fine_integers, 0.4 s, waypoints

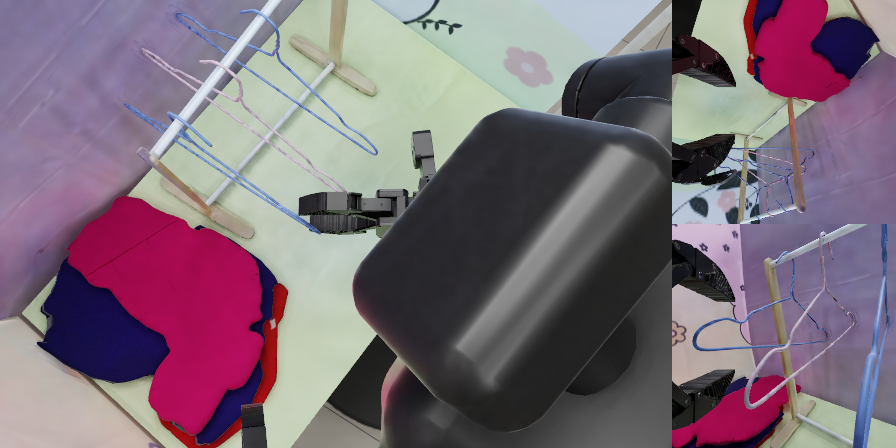R 255 -23 297, 82 57 -11, -12 -1 -99, 87. L 139 245 356, 61 -53 -59, 27 -57 78, 62. Camera 127 76 1012, 11 -16 -98, -82 -58 0
25542,-2278,29702,-15020,8442,-6733,8729,13874,24488,35608,21705,6743,6147,6183

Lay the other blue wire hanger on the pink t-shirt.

27148,-920,29837,-15097,8508,-6687,8823,13881,24471,35616,21707,6749,6136,6200
